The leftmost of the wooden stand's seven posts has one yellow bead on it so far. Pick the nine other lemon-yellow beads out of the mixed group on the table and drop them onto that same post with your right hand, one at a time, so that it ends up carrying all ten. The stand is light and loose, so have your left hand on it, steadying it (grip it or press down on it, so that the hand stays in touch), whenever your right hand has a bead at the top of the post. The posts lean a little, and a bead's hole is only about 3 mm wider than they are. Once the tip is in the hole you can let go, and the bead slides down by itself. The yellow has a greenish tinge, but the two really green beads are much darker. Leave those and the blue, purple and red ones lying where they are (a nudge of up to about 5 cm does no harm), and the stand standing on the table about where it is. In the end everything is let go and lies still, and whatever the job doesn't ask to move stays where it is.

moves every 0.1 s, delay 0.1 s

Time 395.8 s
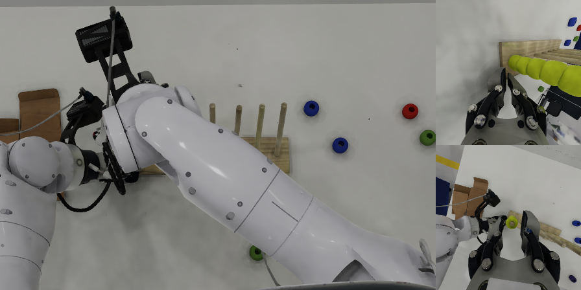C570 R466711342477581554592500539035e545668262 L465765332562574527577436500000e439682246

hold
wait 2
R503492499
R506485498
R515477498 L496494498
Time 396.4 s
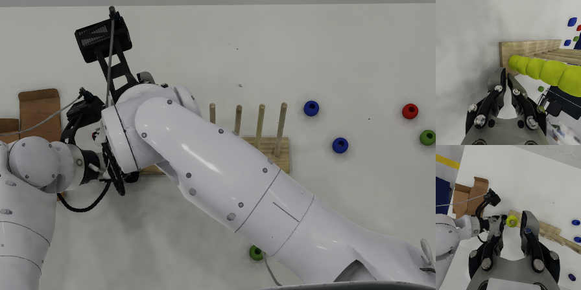C570 R467710341477581554592500539034e546668262 L465765332562574527577436500000e439683245

R522474495 L492487497
R519480497 L491486501
R524478495501500500526 L481477500
R533474490500500500526e540496511 L470468494
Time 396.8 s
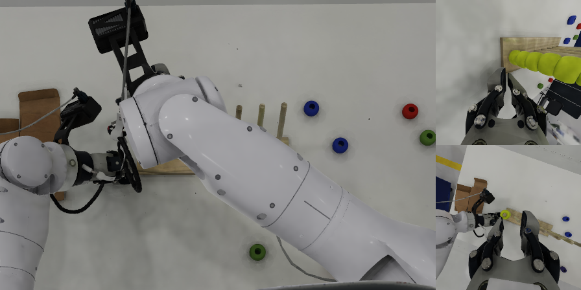C570 R474701340477581554592500539038e554668265 L462761330561575525577436501000e436686241

R534474492501500500517e540493511 L469471496503499499530
R527480495 L479481498503499499530
R520486495 L486487498501500500523
R517489495 L488488499501500500505
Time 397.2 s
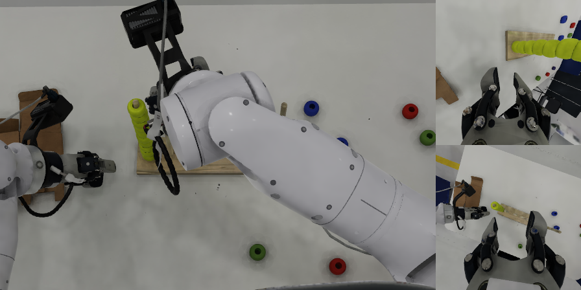C570 R485692337477581554592500539059e567666269 L453753327562574526577436500027e431689235

R511492497 L492490501e487497497
R509494498e514490505 L496494501e488496498
R508495497e515488505 L497498501
R510494500 L500496503
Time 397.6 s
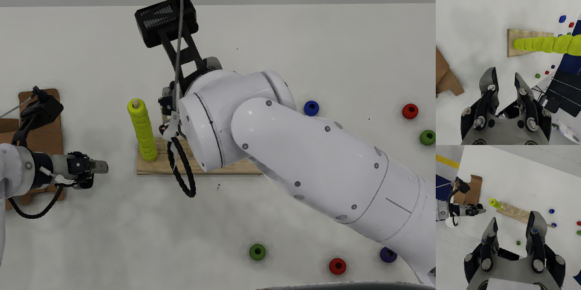C570 R490689335477581554592501539059e572665270 L450751326562574526577436500030e427689233

R508495499 L500496504
R508496498 L500496504
R507496498 L500495504
R507496498e513488503 L500497503e492495500
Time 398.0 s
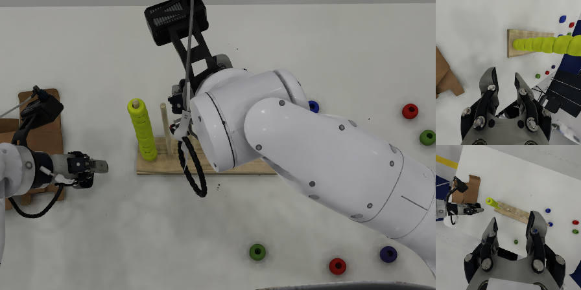C570 R492687335477581554592500539059e575662271 L450751326562574527577436500030e427688233

R505497498e512486504 L500498502e491495500
R505498501 L497501499
hold
hold
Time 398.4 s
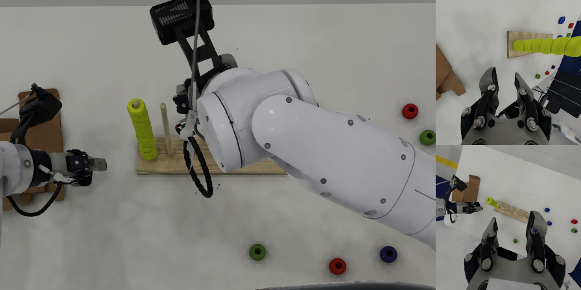C570 R494686335477581554592500539059e578659272 L449750327561574527577436500030e425687233

hold
hold
hold
hold
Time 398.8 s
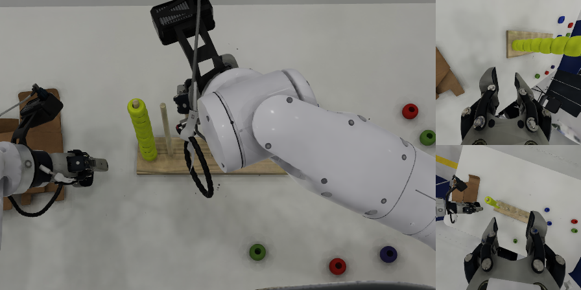C570 R494686335477581554592500539059e578659272 L450750326562574527577436500030e425687233

hold
hold
hold
hold
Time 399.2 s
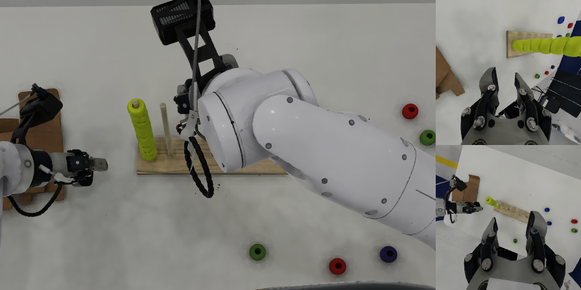C570 R494686335477581554592500539059e578659272 L450750327562574527577436500030e425687233

hold
hold
hold
hold
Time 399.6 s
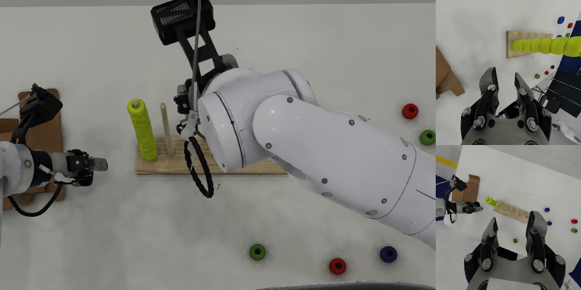C570 R494686335477581554592500539059e578659272 L450750327562574527577436500030e425687233

hold
hold
hold
hold
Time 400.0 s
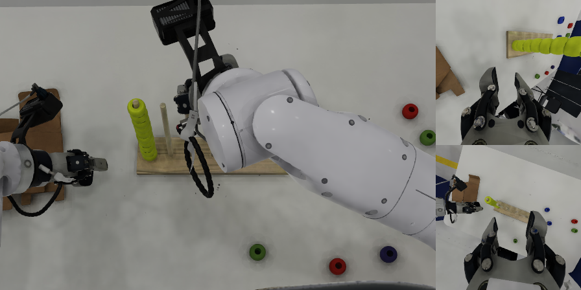C570 R494686335477581554592500539059e578659272 L450750327562574527577436500030e425687233

done
